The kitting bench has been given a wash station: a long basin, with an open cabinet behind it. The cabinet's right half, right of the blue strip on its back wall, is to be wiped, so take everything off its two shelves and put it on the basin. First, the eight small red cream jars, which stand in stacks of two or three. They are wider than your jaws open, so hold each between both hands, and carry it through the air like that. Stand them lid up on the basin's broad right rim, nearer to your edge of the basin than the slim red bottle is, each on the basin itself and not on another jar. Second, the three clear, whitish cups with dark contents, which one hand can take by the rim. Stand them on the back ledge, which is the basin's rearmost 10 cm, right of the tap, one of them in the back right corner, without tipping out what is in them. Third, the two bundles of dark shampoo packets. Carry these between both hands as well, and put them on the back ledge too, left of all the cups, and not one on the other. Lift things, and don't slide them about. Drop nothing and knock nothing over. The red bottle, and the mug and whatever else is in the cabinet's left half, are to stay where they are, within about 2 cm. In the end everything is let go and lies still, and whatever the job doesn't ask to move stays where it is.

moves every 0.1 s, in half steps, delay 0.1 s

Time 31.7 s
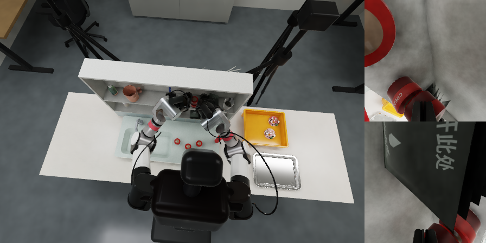C572 R527736366483565574476570433000e576734284 L511738366533573559521433571000e443732297

R490492499 L510494495
R492496499 L510498495
R492496499 L510498495
R490496499 L510498495
R490496499 L510498495
R492496499 L510498495
R492496499 L510498495
R490496499 L510498495
R490496499 L510498495
R492496499 L510498495
R492496499 L510498495
R492496499 L510498495
R488496481 L506498479
R487496465 L505498461
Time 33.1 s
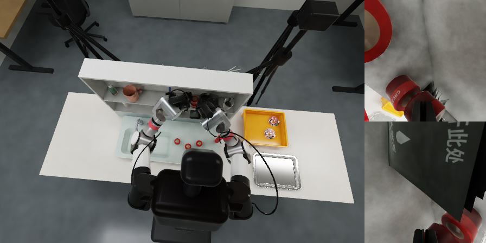C572 R527735366483565574476570433000e577733284 L510737366533573559521433571000e443732297

R487500433 L504500429
R487502407 L504500403
R502516404 L520514400
R517528410 L535528407
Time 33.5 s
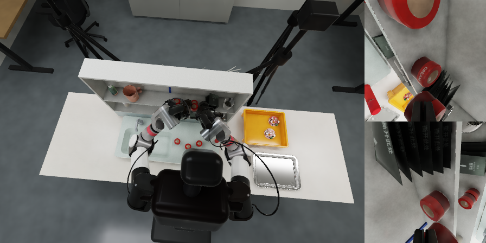C572 R527736351482565574476570433000e579738280 L510737351533573560520433571000e440737293

R536564425500502500500e561542439 L552564422500508498500
R545590438500506500500e574546416 L561590437500510498500e503548464
R545608440500510500500 L560608441498516498500e497550456
R537610441500516502500 L554608444498522500500
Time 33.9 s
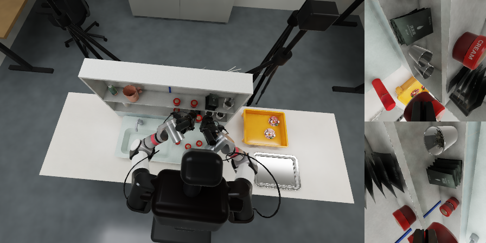C572 R535750337486564575474571434000e590747266 L519751338535573559523432570000e440746286

R533612435498520502500 L551610440498526500500
R530610429498522500500 L549608440498528498500
R530606423498522500500 L551604432498528498500
R532600419498520502500e498530372 L550600428498526498500
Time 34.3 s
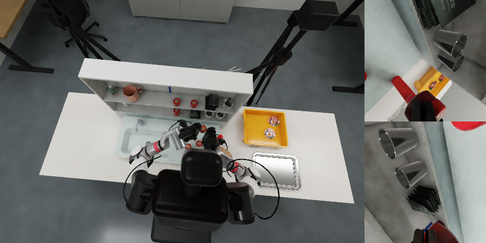C572 R544772324499564577463571440000e595756244 L528774327545573552535432565000e438755277

R537592413498518502500e505514365 L556592421498524498500e520540446
R541590408498518502500 L559588415498520500500e530538445
R547586416500510500500 L565582415496512498500
R550582422 L566580417498508498500
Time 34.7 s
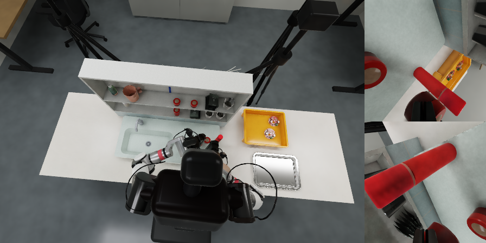C572 R554791307510564576454571446000e598758220 L538793313551573545544433559000e441762267

R536582447 L549580440498506498500
R518582472 L531580461
R503556492e484504479 L515556481
R498532498e483508485 L509536485
